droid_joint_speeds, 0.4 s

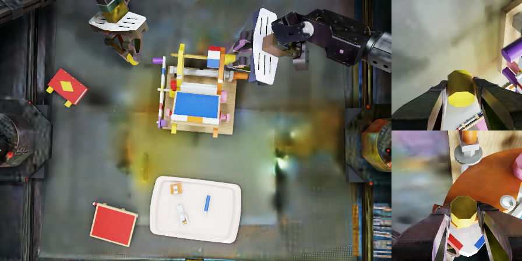R joints -37 1 26 33 41 130, 187 -77 121, -6 52 -86, -99 9 12, 22. L joints 53 25 12 -35 74 3, 206 161 50, -56 -28 -78, -27 -83 49, 21. Camera -6 -4 846, 4 1 -100, 1 -100 -1

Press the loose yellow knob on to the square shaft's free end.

[0.00, 0.00, 0.00, 0.00, 0.00, 0.00, 1.00, 0.12, -0.05, 0.47, -1.13, 0.02, 1.75, 1.00]
